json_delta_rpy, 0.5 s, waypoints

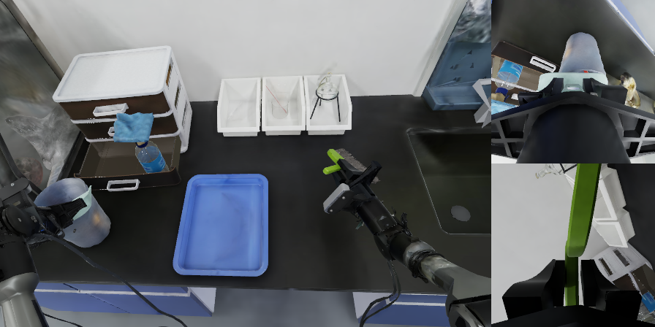R 442 -160 209, 92 39 -10, -29 48 -83, 16. L 230 467 297, 43 32 -85, -63 78 -3, 26. Camera -8 -4 852, 58 11 -81, 7 -99 -9

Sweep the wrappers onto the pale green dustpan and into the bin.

{"right": {"position": {"x": -14.9, "y": 13.0, "z": -18.0}, "rotation": {"roll": -4.3, "pitch": 0.0, "yaw": 3.2}, "grip": 0.12}, "left": {"position": {"x": 5.3, "y": -4.7, "z": 15.0}, "rotation": {"roll": 5.8, "pitch": -5.9, "yaw": -3.6}, "grip": 0.00}}
